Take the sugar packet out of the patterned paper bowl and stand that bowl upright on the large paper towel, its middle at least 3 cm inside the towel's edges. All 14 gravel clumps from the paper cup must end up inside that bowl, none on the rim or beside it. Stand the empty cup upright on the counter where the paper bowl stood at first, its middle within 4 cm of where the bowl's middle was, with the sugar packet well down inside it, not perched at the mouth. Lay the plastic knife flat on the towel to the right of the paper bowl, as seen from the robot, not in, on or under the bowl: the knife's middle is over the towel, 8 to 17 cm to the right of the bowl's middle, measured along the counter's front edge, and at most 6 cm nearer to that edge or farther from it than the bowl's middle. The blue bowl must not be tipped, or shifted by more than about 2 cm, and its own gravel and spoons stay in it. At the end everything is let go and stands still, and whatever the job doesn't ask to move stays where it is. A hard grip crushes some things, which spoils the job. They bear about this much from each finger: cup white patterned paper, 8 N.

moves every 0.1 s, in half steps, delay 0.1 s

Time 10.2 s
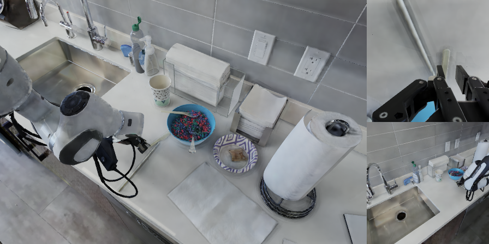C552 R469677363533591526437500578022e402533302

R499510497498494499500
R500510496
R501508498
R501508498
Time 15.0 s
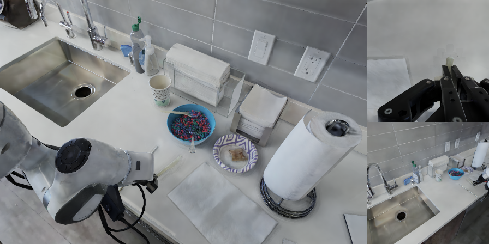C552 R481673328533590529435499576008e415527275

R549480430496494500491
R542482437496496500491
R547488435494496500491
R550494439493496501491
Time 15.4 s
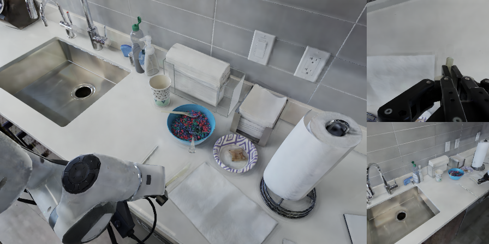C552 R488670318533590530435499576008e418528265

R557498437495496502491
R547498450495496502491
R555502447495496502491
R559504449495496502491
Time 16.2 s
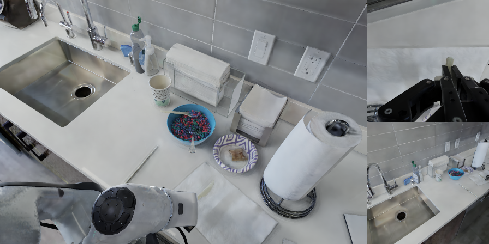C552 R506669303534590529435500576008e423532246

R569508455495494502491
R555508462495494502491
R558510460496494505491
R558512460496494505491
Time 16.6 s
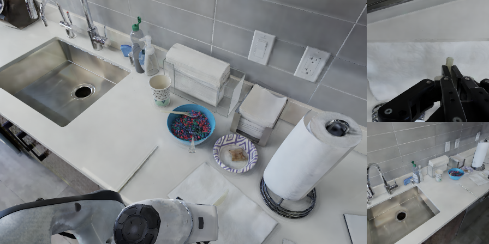C552 R516669296534590529435500576008e426537239

R566510456496494505491
R553510466497496503491
R550518469496496505491
R543522475496494505491
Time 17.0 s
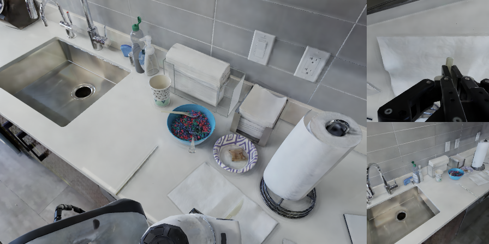C552 R526670289535589529435501576008e428542232

R540524478496494505491
R536520481496494505491
R527518488498496506491
R513522495497496507491
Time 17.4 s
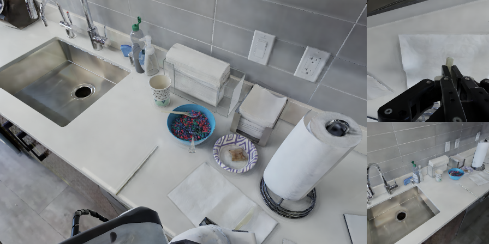C552 R533672285535589528435501576008e430547229

R504526502497494507491
R496528505497494507491
R493528506496494505491
R493528506496494505491
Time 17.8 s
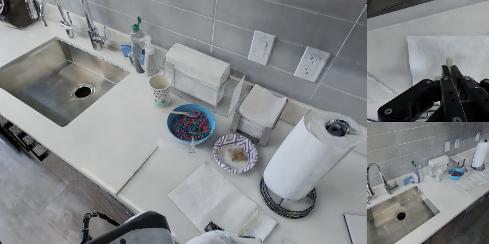C552 R535674284534589529435500576008e432550228

R494526504494496504491
R495526502494496504491
R495520502494496504491
R494514504492494503491
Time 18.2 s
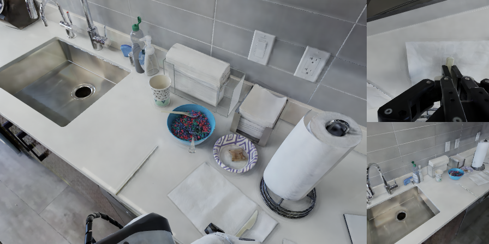C552 R535677284533589530435499576008e433552227

R494510504492494503491
R494508504492494503491
R494508504492496503491
R491510505492496503491
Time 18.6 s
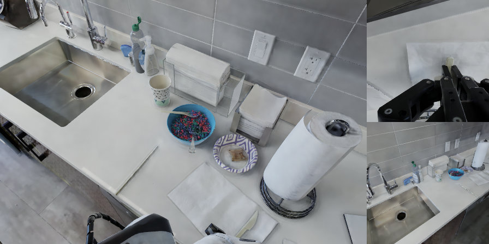C552 R535678284533589530435499576008e433552228

R491508505492496503491
R493504501495498502491
R495498496
R497494492
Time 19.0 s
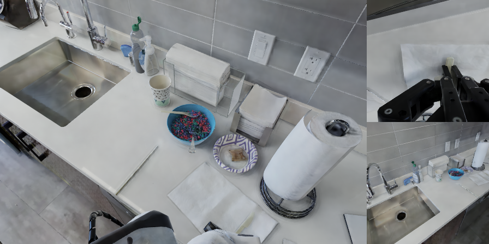C552 R535680286532590529433500574008e434552229

R496492490
R496494494
R494496498
R493500501
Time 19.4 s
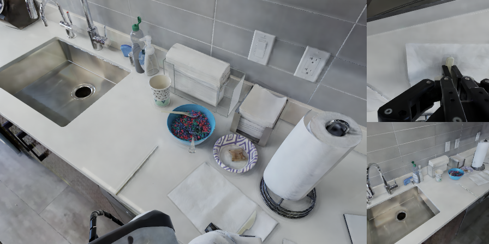C552 R535678284532591528434501575008e434552230

R492502503
R492502503
R495500502
hold
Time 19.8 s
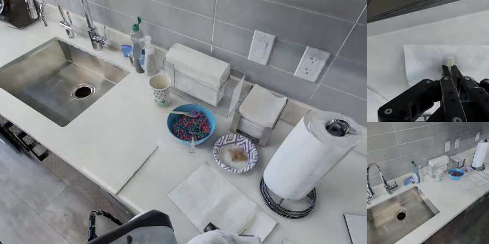C552 R534679284531591528433500574008e434551230

hold
hold
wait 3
R502500501500500500525
R502500501500500500525
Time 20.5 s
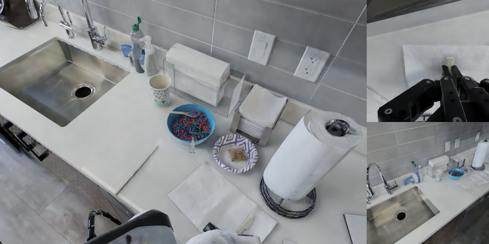C552 R534679284531591528433501574008e434551230

R502500501500500500525
R502500501500500500516
R502500501500500500507
hold
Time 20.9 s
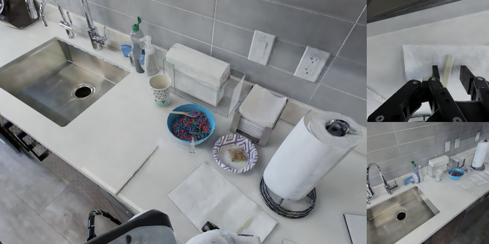C552 R534679284531591528433501574033e434551230

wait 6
R503464512505506504500
R505428524508512508500
R505428544513522516500
R504442556516528524500
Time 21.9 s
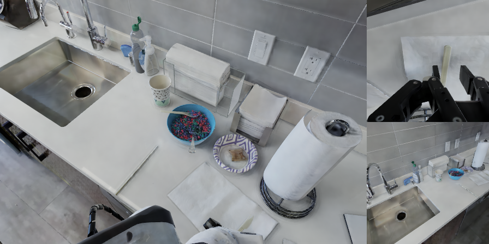C552 R536673287531590530437496577033e433549231

R502466566519534527500
R505484571522536529500
R508494573522536529500
R513498577524538532500
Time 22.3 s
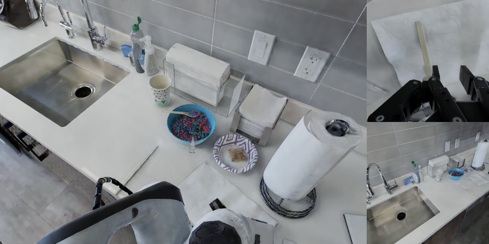C552 R535667296525591534452482586033e432547233

R518498581524538532500
R519500584526538531500
R521500585526538531500
R521502583526538531500
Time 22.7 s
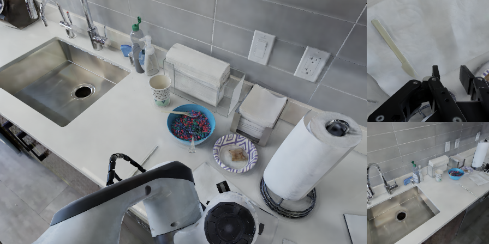C552 R536665307520590539473467590033e435549237

R522502581528538531500
R522502581528538531500
R520502580526536531500
R519502573524534530500
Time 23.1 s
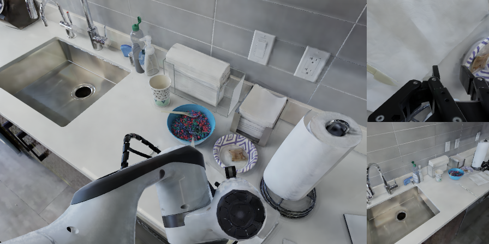C552 R538664318517587547495454588033e437552241

R517504562520528526500
R515510552516522520500
R514516543513516516500
R513520536512512514500
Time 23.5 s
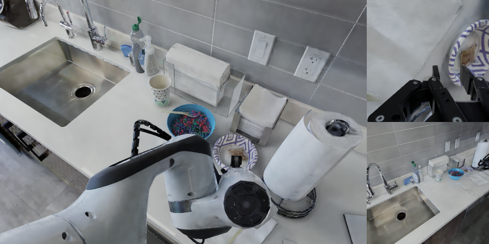C552 R539664326515585551510447585033e439554243

R513520531510510513500
R512520527509510510500
R512520527507508509500
R511518526507508509500
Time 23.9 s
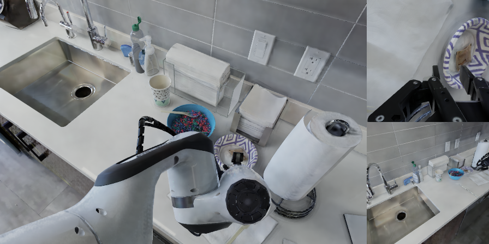C552 R539665329514584553515445582033e441557245

R511518524507508509500
R512518518505506509500
R511516511504504506500
R509516508502504505500
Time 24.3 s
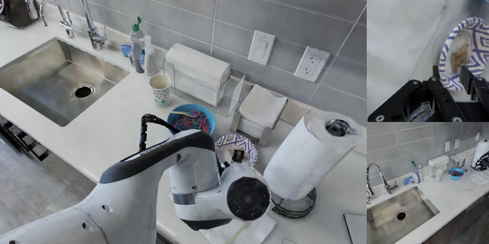C552 R540666332514583554518444581033e441558246

R507514505502502505500
R507514505
R507514505
R507512505
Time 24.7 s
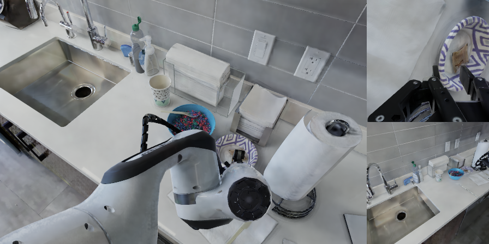C552 R540666332514583555518444581033e442559246

R506510502
R504506502
hold
hold
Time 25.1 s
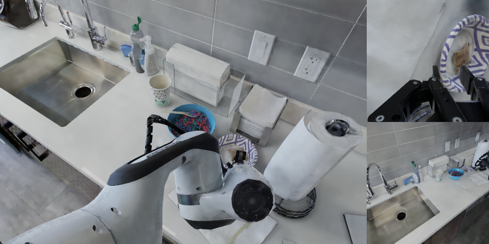C552 R541668333512582555520443580033e443561246

hold
R497498497
R496498498
R496498498
R496498498
R496498498
R496498498
R496498498
R496498498
R496498498
R496498498
R496498498
R496498498
R496498498
R497498497
hold
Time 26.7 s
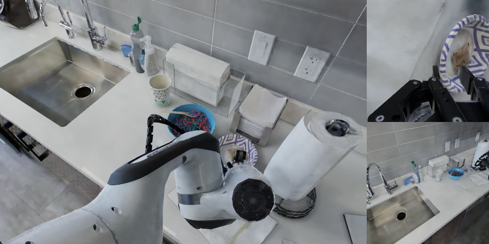C552 R541667333512582555520443580033e443561246

hold
hold
hold
hold
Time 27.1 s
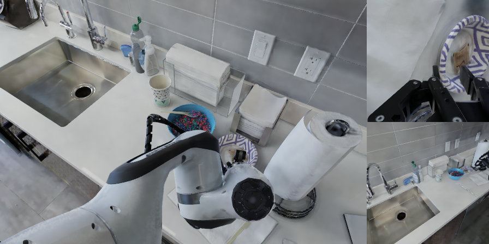C552 R541668332512583555520444580033e443560247

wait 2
R503510508
R505518515
R507526520
R510534528
R513538531
R518538534
R524534532
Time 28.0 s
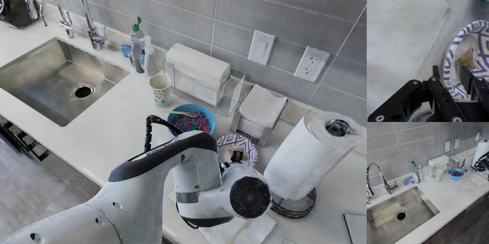C552 R539671334510584554519445581033e443561248

R526526526503504497500
R527524524503504497500
R529524523504504495500
R528528525504504495500
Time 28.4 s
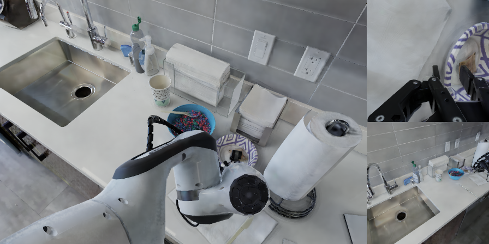C552 R539673336510584554520445581033e444563250

R528528527504504495500
R527526524504504495500
R526522522504504495500
R525516517503504497500
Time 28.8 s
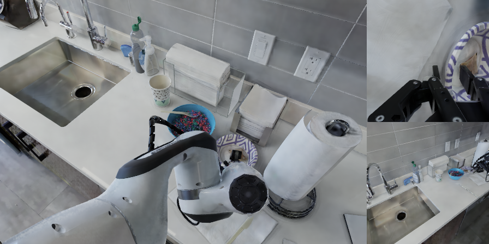C552 R540675337510583554520445581033e445565250

R524514515
R522514514
R522514516
R518514514
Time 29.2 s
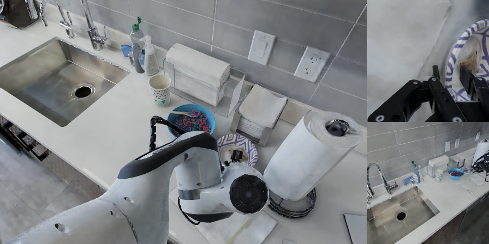C552 R541675338511583555520444581033e445566251

R515510511
R508506506
R504500500
R502498496
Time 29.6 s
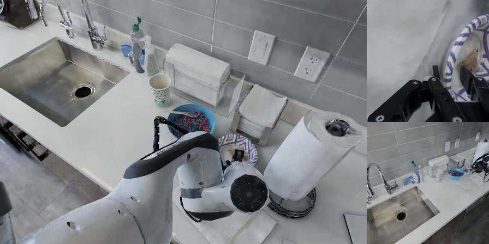C552 R543677339512582555521443580033e446569252

R500496496
R497496497
R494498498
R494498498
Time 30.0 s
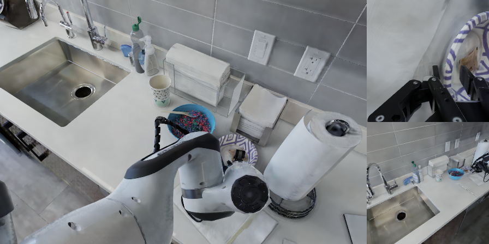C552 R543677339513582555521443580033e446569252

R494498498
R494498498
R494498498
R494498498
R494498498
R494498498
R494498498
R496498498
R497496497
R497496497
R499498497
hold
